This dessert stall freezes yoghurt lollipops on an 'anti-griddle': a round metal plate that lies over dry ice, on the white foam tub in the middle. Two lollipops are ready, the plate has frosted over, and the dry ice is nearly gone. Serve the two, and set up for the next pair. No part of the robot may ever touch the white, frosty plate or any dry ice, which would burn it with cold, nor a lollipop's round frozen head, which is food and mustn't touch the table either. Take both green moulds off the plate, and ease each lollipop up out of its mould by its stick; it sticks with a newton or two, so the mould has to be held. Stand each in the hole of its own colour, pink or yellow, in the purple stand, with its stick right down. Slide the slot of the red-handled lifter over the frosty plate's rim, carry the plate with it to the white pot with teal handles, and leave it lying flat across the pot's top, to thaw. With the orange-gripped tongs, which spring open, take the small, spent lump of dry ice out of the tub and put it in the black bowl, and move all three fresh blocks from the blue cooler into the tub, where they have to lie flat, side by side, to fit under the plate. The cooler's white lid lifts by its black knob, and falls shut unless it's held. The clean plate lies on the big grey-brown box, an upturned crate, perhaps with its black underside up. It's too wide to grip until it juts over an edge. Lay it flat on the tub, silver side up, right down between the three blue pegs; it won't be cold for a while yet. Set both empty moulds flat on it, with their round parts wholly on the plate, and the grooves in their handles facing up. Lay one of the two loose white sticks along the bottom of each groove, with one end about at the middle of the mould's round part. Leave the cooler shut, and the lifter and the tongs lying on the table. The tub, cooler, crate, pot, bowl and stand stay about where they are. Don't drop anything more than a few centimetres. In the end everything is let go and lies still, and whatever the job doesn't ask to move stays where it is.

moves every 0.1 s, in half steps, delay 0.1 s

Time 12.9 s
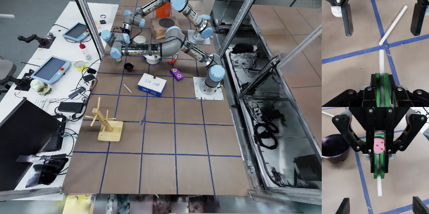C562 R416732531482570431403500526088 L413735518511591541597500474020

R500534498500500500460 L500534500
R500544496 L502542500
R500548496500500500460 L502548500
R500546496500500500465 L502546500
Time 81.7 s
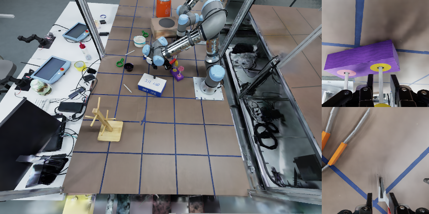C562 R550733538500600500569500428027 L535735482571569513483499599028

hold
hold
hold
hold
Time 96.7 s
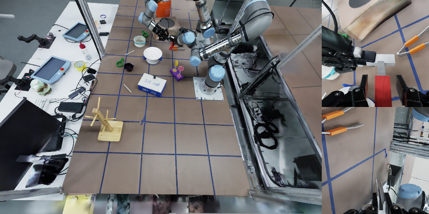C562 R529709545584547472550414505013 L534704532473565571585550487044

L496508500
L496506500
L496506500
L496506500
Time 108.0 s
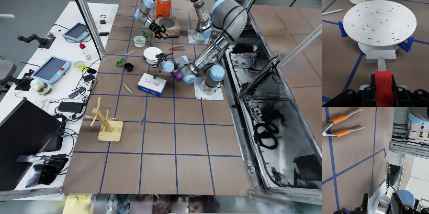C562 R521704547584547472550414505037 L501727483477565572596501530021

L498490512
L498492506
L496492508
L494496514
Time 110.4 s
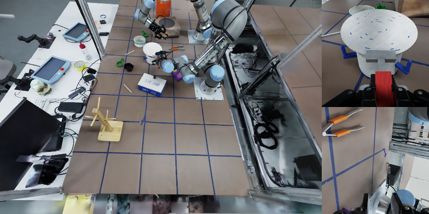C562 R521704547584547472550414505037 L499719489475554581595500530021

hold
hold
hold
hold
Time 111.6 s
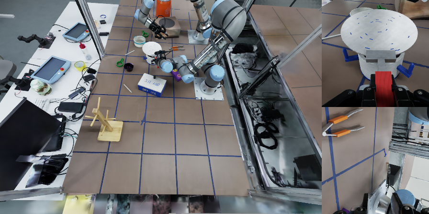C562 R521704547584547472550414505037 L496718491476553581596500529021

L332506616494528496490
L315516652492532496490
L314530688492532496490
L359528657494526498490
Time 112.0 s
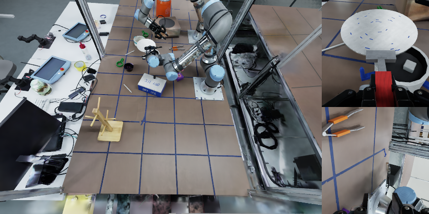C562 R521704547584547472550414505037 L477718502485555582598499518021

L372538676494524498490
L390546688496524500490
L402550697496522500490
L420550689496520500490
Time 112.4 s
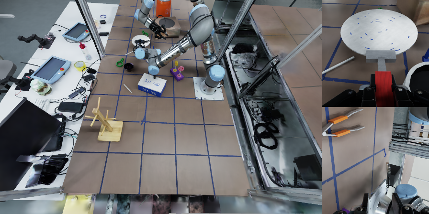C562 R521704547584547472550414505037 L460722523495557582600499507021

L443544652496516500490
L465532605498510500490
L482520563498506500490
L491512534
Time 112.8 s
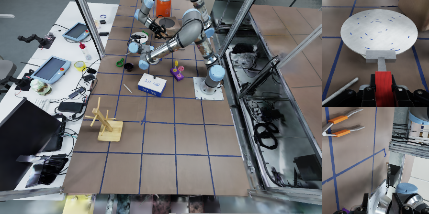C562 R521704547584547472550414505037 L453727542500558581600499500021

L495506516
L496504508
L498504504
hold
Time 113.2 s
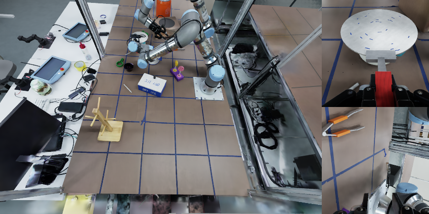C562 R521704547584547472550414505037 L452727545501559581600499499021

hold
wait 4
L500508500
L498516500
L498524500
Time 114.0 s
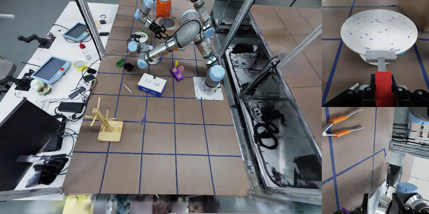C562 R521704547584547472550414505037 L452728545501559581600499499021

L498530500
L498530500
L500528500
L500524500
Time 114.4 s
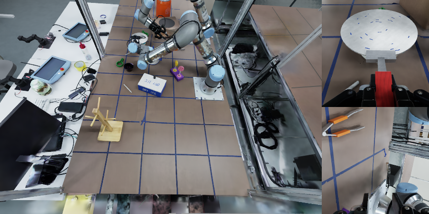C562 R521704547584547472550414505037 L451731545501559581600499499021

L500522500
L500516500
L500512500
L502506500498500500490
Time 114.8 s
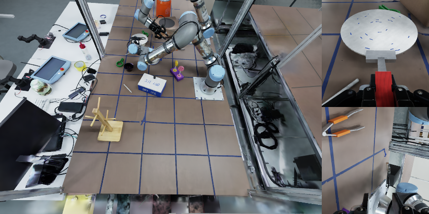C562 R521704547584547472550414505037 L451734545501559581600499499021

L502500500492500500490
L502496500488500500490
L502494502484500503490
L500490502488500502490
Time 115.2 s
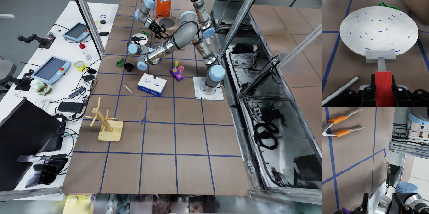C562 R521704547584547472550414505037 L451735545501561579600499499021

L500490502492500502490
L500492494
L499494484
L499494476
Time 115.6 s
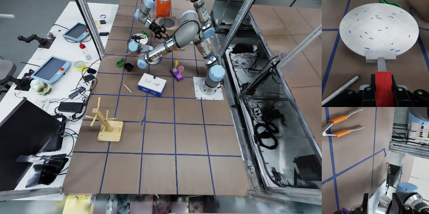C562 R521704547584547472550414505037 L451734545501564577600500499021

L499494470
L499496476
L499494476
L499496476
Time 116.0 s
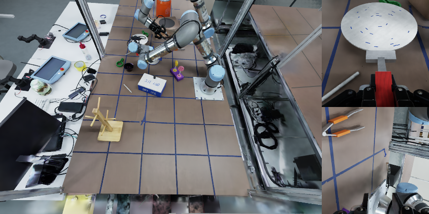C562 R521704547584547472550414505037 L451734543501564577600500499021

L499494478
L501494478
L501494478
L501494480
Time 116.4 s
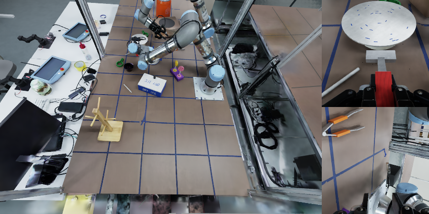C562 R521704547584547472550414505037 L451734540501564577600500499021

L499494484
L500482486
L500470488
L500460488
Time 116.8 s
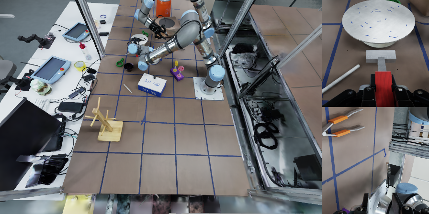C562 R521704547584547472550414505037 L451734538501564577600500499021

L500460490
L500468494
L500476496
L498484498
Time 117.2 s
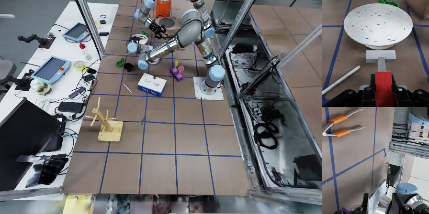C562 R521704547584547472550414505037 L452730537501564577600500499021

L498488498
L498492500
L498492500
L500494500
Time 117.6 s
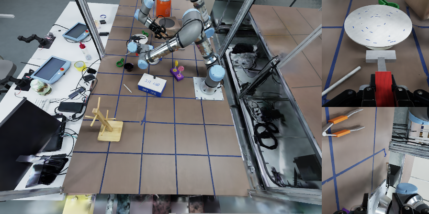C562 R521704547584547472550414505037 L451729537501564577600500499021

L500496500
hold
hold
hold
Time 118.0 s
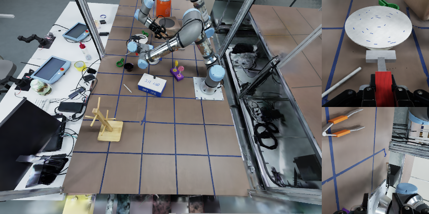C562 R521704547584547472550414505037 L451728537500564577600500499021

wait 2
L471504463500492500490
L400510369498470500490
L321518240498442500490
L334518257498444498490
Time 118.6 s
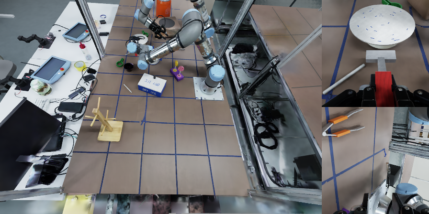C562 R521704547584547472550414505037 L447728531497564577600500503021

L372514304500456498490
L357516238500444498490
L395514295500458500490
L377516226500444500490
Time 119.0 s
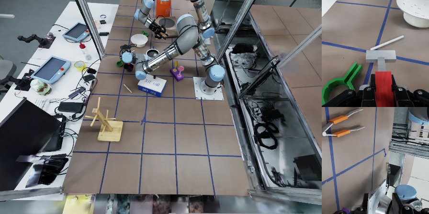C562 R521704547584547472550414505037 L428730503481565574597500526021

L409514285500456500490
L421512294500458500490
L449510356500472500490
L469508407500482500490
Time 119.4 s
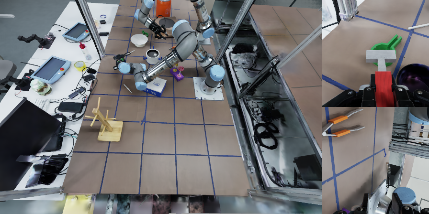C562 R521704547584547472550414505037 L416731476466564569590500544021

L482506447500490500490
L491506474
L496504488
L498504494
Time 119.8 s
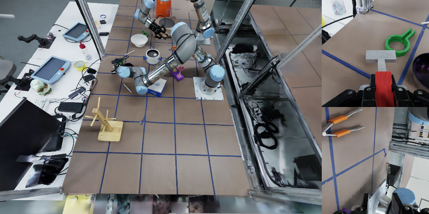C562 R521704547584547472550414505037 L414732467463564567587500549021

L498504498
hold
hold
hold
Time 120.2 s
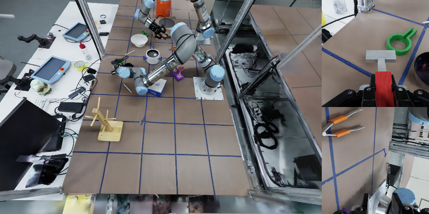C562 R521704547584547472550414505037 L413732466462564566587500549021

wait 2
L502510502
L502522500
L502534500
L502544500
L502548500
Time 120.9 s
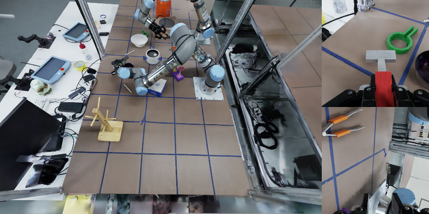C562 R521704547584547472550414505037 L413734466462564566587500549021

L502550500
L502550500
L502546500
L502542500
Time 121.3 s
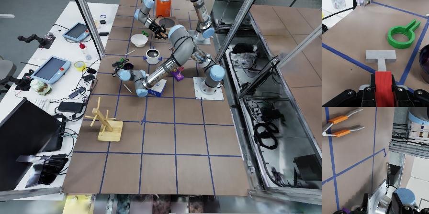C562 R521704547584547472550414505037 L413740466462564566587500549021

L502538500
L502534500
L502530498
L502522498
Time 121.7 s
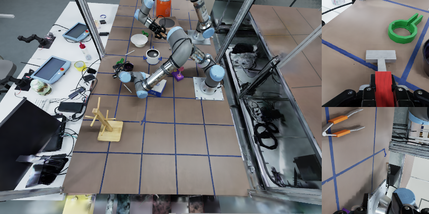C562 R521704547584547472550414505037 L413744466462564566587500549021

L502514498
L502508498500500500523
L502504498500500500523
L500502500500500500523
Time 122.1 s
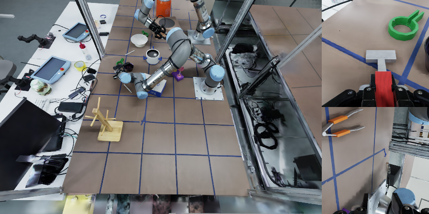C562 R521704547584547472550414505037 L413747466462565566587500549021

L500502500500500500523
L500488500500500500521
L500476500500500500505
L500464500
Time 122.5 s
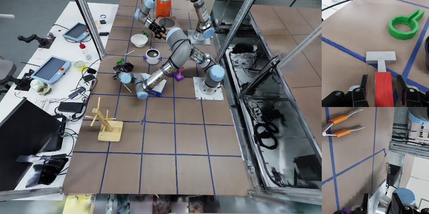C562 R521704547584547472550414505037 L413747466462565566587500549044

L500452500
L500446500
L500446500
L498444500
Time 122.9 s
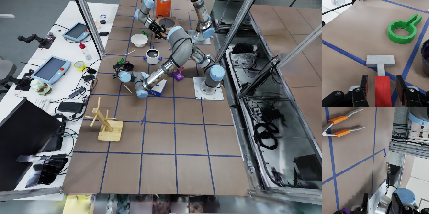C562 R521704547584547472550414505037 L414743466462565566587500549044

L498450502
L498462502
L498472500
L498482500
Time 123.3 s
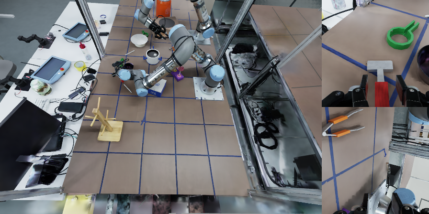C562 R521704547584547472550414505037 L414738466462565566587500549044

L498486500
L498490500
L498490500
L498492500
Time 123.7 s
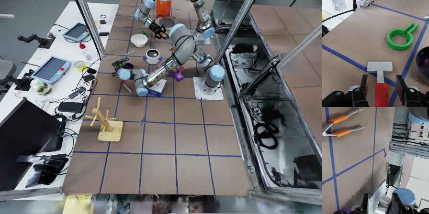C562 R521704547584547472550414505037 L414736466462565566587500549044

L498494502
hold
hold
hold
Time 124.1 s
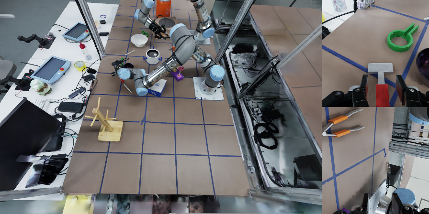C562 R521704547584547472550414505037 L413735466462565566587500549044

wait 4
R500502500
R504506504506502498500
R510514506514502498500
R518524509526506495500
R527534515536508495500
R535544519546510495500
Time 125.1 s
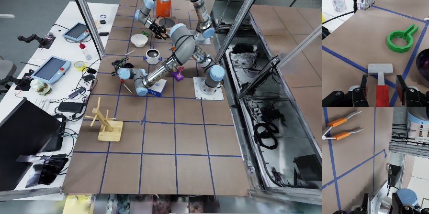C562 R522706548584547474549413500037 L413735466462565566587500549044

R541552523554514496500
R547558526564516496500
R553564530570518496500
R559570534576520498500
